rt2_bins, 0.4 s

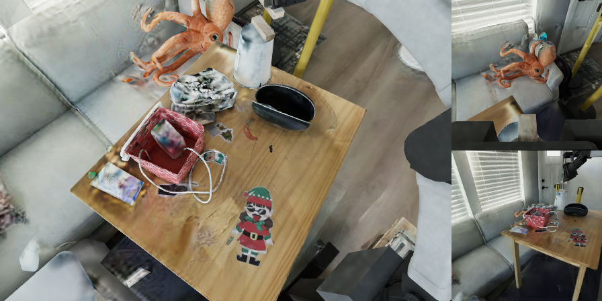R 587 -187 220, 81 -24 -53, -28 -96 0, 23. Camera 255 230 545, 34 -30 -89, -65 -76 1

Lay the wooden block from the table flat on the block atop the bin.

0 134 126 116 129 129 125 180
